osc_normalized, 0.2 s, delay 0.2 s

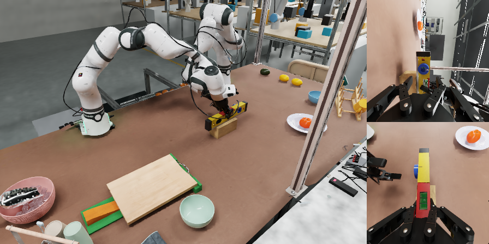R 463 79 106, -2 43 -90, 100 5 0, 33. L 358 174 120, 100 -5 -1, 1 2 100, 73. Camera 1270 -850 857, -67 51 -55, 61 79 -1

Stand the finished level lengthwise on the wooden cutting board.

[0.000, 0.000, 0.000, 0.000, 0.000, 0.000, 0.99, -0.030, 0.002, 0.014, -0.001, -0.004, -0.002, -0.62]
